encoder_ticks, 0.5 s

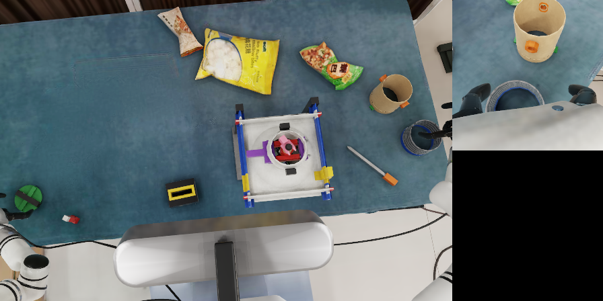R joints 33 -62 1 -64 -22 34 13, 450 -605 103, 47 41 -78, 66 -75 1, 97, tips -2 75 139, -10 162 145, -18 69 92, -34 75 80, -50 77 69. L joints -23 -73 -16 -85 8 61 22, 359 557 44, 41 -29 -87, 57 82 0, 85, tips 2 79 136, 15 153 146, 21 69 88, 37 74 78, 53 78 69. Camera 199 -6 1119, 22 -3 -97, -11 -99 0
2427,1337,2055,1318,1799,2439,2201,97,-2,75,139,-10,162,145,-18,69,92,-34,75,80,-50,77,69,1790,1215,1863,1079,2139,2746,2297,85,2,79,136,15,153,146,21,69,88,37,74,78,53,78,69

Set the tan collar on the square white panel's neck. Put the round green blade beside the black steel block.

2553,1302,2017,1371,1990,2407,2093,104,-2,75,139,-10,162,145,-18,69,92,-34,75,80,-50,77,69,1790,1215,1863,1080,2139,2746,2297,91,2,80,135,15,153,146,20,69,88,37,74,78,53,78,69
